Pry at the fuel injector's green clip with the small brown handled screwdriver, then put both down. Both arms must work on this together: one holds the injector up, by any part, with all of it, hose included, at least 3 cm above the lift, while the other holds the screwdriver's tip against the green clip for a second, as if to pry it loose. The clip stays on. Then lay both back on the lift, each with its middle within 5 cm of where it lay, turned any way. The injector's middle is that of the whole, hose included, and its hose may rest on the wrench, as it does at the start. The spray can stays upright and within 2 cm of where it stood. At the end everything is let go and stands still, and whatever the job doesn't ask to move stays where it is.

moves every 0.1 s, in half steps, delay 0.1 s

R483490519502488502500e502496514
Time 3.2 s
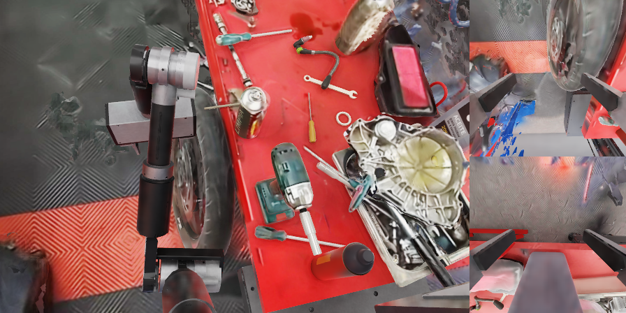C568 R685690355500600501524501403082e662670291 L478687326500600499598500517082e484670261

R448464562504458501500e512484549 L506504501
R413434594506430499500e518468584 L506504501
R404420602507420495500e525456599 L506502501
R425428582505428491500e524454591 L506502499
R460452549503456491500e517466562 L504502499
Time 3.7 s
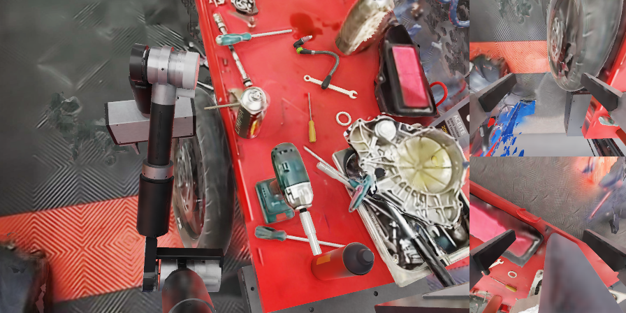C568 R663675375499600505576504435082e665664305 L478687326500600499598500517082e484670261

R490480522501486496500e509484527
R503496506
R504498501
R506500501
R506500499
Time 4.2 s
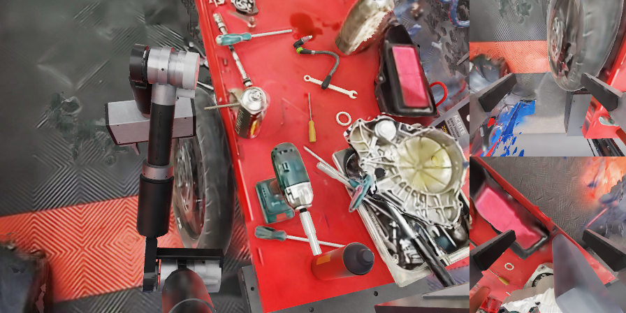C568 R661672377501600505580503440082e667660311 L478687326500600498598500517082e484670261

hold
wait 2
R489500508500496500500e499496504
R456502530504486499500e493490509
R414504555510476498500e489482516
R376510568512466498500e484476523
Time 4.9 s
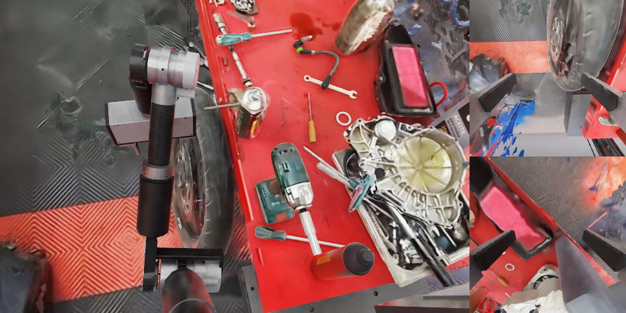C568 R656673382501600507584503446082e666659313 L478687326500600498598500517082e484670261

R347516567512460498500e480470528
R330526560512460500500e479464530
R327538546510462500500e479462530
R341546533508468501500e479460532
R362556522504476501500e483460529
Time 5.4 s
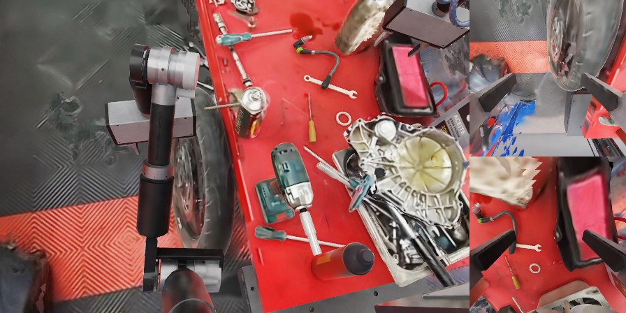C568 R612681398495598518597508479082e661650321 L478687326500600498598500517082e484670261

R393558516500484502500e484460527
R425552515500490502500e488468522
R455542510e491476516
R477522508e493484509
R494508503e498494502
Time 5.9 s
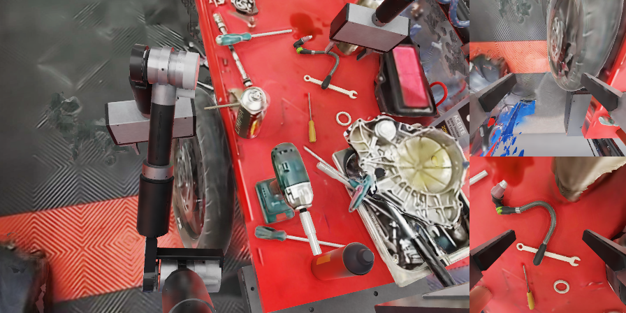C568 R589695402492598518599510490082e658642326 L478687326500600498598500517082e484670261

hold
hold
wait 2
L515494528504504501500e502494514
L553478598516516501500e506474548
L602454667529526503500e510450582
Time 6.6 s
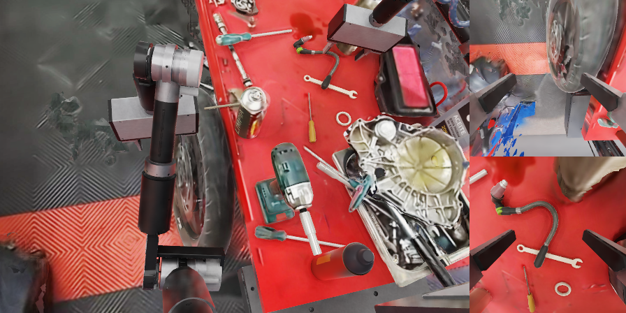C568 R589695402492598519599510490082e657641327 L481686332499600502599500514082e484668264

L637432698538532506500e515432601
L650418689538536508500e519422600
L635426647532530507500e518428582
L586450587521518505500e513452551
L532478531509506503500e505480519
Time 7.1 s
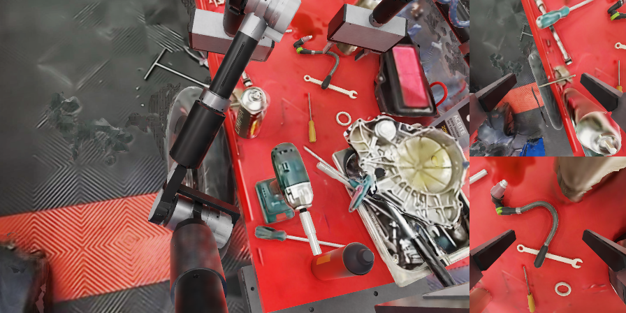C568 R589695402492598519599510490082e657641327 L514670377500595532599505488082e488652285

L505494505
hold
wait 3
L522512496495502497500e505496505
L575536485483502493500e521488517
L628564466468500489500e540474530
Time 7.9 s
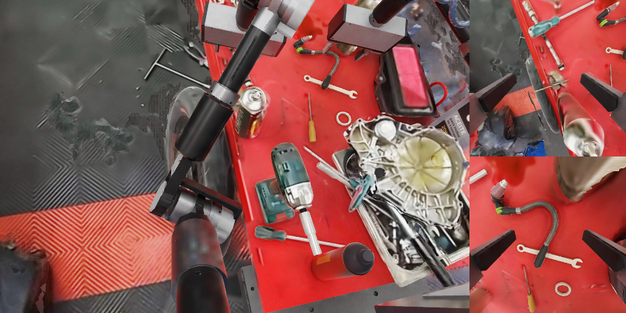C568 R589695402492598519599510490082e657641327 L521671378501595530599503486082e490649289

L663576444458498489500e555466537
L665578421450494492500e564458540
L647570408451490500500e565454538
L616554409456486505500e560456532
L581536425465488510500e549464524
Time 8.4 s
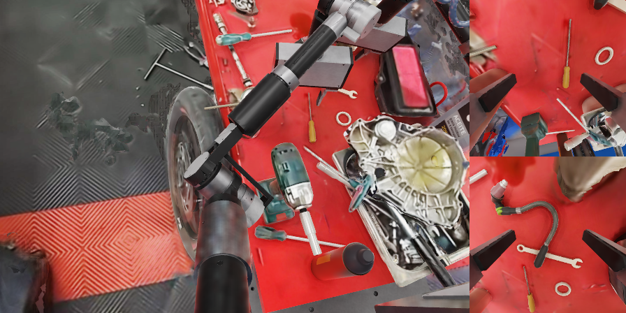C568 R589695402492598519599510490082e657641327 L560691359508599489600492495082e504640297

L542518458481492507500e531476515
L514506487494498503500e511492504
hold
hold
hold
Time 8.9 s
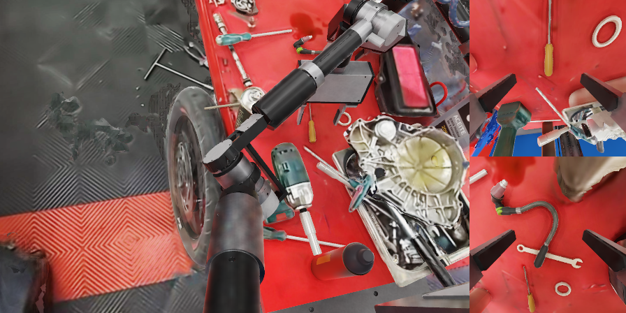C568 R589695402492598519599510490082e657642327 L569694351505597476600495501082e510636300

hold
R500510500500500500495 L502510498498500498495
R502522500500500500495 L503522495495498497495
R502526500500500500489 L503526495495498497489
R502528500500500500489 L503526495495500497489
R502516500500500500489 L501516496498500498489
R502516500500500500489 L501516496498500498489
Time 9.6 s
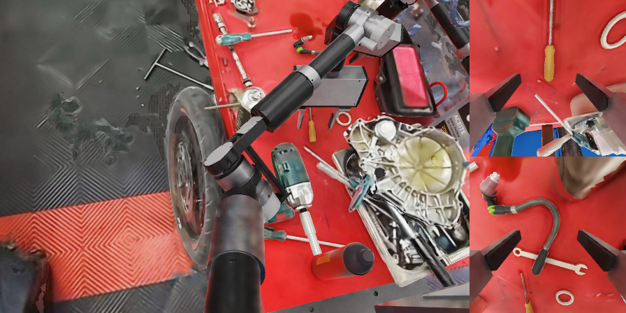C568 R589700402491598519599511490066e658643326 L569700350507596473600494502067e511637300

R502524500500500500489 L501522496498500498489
R502526498500500500489 L500524498498500498489
R500522500500500500489 L502522498498500498489
R502518500500500498489 L500518498500500500489
R502516498500500498490 L502516500500500500489
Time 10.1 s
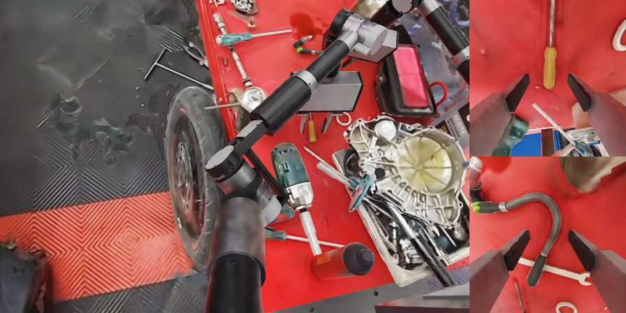C568 R589705402491598519599511490044e658644325 L570705350508596472600492502046e511638299

R500514498500500500489 L500514500500500500489
R500510500500500500492 L500510500500500500490
R500506500500500500494 L500506500500500500491
R500504500 L500504498500500500494
R500502500500500500489 L500502498500500500489
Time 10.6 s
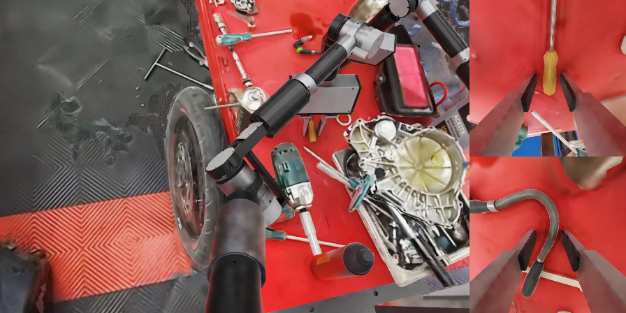C568 R589708402492598519599511489029e658645324 L570708349509596472600492502028e512639299

R500500500500500500495 L500500500498500500489
R500500500500500500489 L500500500500500500489
R500500500500500500495 L500500500500500500490
R500500500500500500492 L500502500498500500492
R500500500500500500491 L500500500500500500495
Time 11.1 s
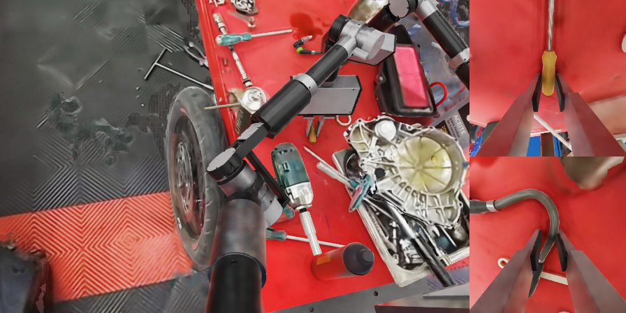C568 R589708402492598519599511489012e658645324 L570708349509595472600492502015e512639298

R500500500500500500495 L500500500500500500495
R500500500500500500495 L500500500500500500505
R500500500500500500495
R500500500500500500505
hold
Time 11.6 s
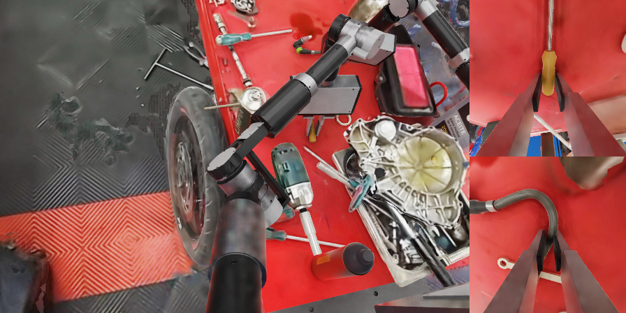C568 R589708402492598519599511489009e658645324 L570708349509595471600492502015e512639299

R500494500 L500494500
R500488500 L500488500
R500478500 L500482500
R500474500 L500478500
R498472502 L500476502
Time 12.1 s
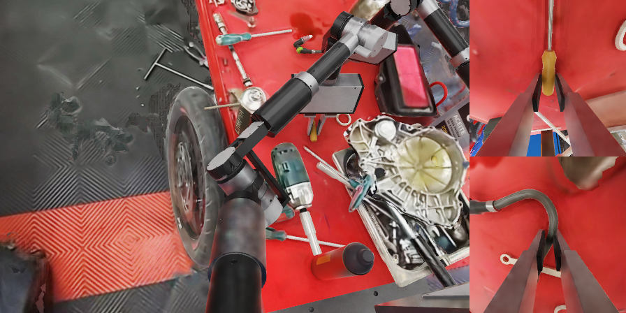C568 R589705401492598519599510490009e658645324 L570705349508596472600492502015e512638299

R500472502 L500476502
R500474500e491496497 L500478502
R500474500e489496498 L500478500
R500474500 L500476500
R498472500 L500476502
